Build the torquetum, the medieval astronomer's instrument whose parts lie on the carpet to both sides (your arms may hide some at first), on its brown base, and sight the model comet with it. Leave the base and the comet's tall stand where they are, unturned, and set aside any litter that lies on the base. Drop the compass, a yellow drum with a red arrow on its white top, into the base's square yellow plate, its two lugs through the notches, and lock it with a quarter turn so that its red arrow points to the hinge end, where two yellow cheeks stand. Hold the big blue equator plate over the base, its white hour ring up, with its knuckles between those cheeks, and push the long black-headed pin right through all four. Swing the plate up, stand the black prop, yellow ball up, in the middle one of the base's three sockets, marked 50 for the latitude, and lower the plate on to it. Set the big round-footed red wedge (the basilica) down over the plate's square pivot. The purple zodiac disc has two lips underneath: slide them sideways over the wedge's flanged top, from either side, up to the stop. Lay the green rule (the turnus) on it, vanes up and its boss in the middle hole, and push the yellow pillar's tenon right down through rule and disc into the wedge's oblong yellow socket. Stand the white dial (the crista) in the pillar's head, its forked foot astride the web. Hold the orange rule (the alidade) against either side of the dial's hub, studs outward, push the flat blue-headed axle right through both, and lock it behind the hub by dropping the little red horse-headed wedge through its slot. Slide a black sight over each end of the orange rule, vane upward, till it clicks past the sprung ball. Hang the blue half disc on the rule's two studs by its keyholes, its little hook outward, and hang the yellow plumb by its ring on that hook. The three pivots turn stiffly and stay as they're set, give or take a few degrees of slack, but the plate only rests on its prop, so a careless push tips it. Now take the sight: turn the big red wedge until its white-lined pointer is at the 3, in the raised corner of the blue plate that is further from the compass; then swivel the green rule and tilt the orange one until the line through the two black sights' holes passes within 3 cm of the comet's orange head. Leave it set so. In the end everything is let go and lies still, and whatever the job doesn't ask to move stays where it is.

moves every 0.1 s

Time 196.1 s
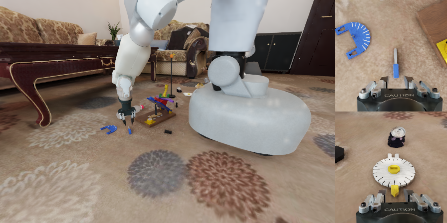C524 R573615619449558564578500562037e646499530 L441603432493597525593498536033e491473358

R498504505
R497504506
R496504506
R498502503
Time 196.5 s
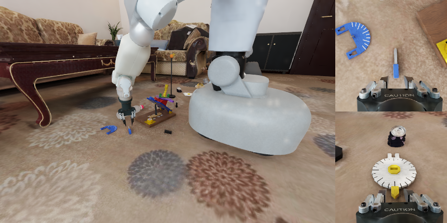C524 R571617621449558564578500562037e643501530 L441603432493597525593498536033e491473358

R500500501500500500463
R501500501500500500463
R501500501500500500475
R501500501500500500485
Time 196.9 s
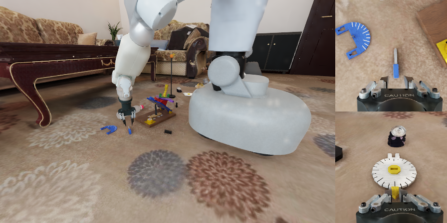C524 R571617621449558564578500562016e643500531 L441603432493597525593498536033e491473358

R501500501500500500485
R501500501500500500485
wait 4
R495491494501493500490
R489482489501486501490
R476470481503476501490
R464463473504469501490
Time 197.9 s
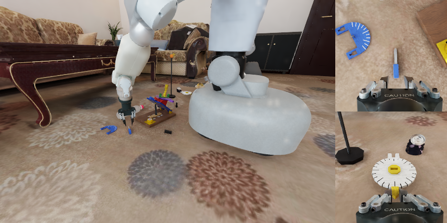C524 R565610615434556550559499580016e648494535 L441603432493597525593498536033e491473358

R459460470505466500490
R457460471507465500490
R456459471508465499490
R457459471510466499490
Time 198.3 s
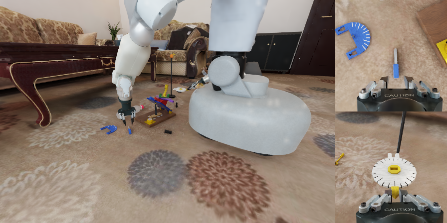C524 R548594603418555517512488599016e650484546 L441603432493597525593498536033e491473358

R457458470512466499490
R458459469513467498490
R459457468515467498490e493482519
R460456466517467498490e492484517
